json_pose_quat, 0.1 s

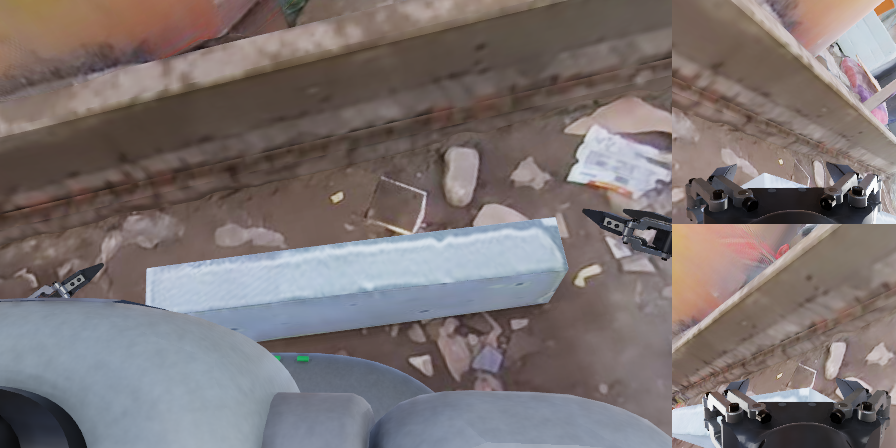R 387 -406 287, 57 70 -44, 33 -68 -66, 96. L 285 287 271, 77 -45 -46, 4 -68 73, 96. Camera 6 -197 1080, 41 16 -90, 8 -99 -14
{"right": {"position": [0.387, -0.406, 0.287], "rotation": [0.401, -0.847, -0.029, -0.349], "gripper": 0.096}, "left": {"position": [0.285, 0.287, 0.271], "rotation": [0.352, 0.835, 0.184, 0.382], "gripper": 0.096}}

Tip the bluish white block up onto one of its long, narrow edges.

{"right": {"position": [0.389, -0.411, 0.289], "rotation": [0.396, -0.848, -0.028, -0.351]}, "left": {"position": [0.285, 0.285, 0.272], "rotation": [0.352, 0.834, 0.188, 0.380]}}
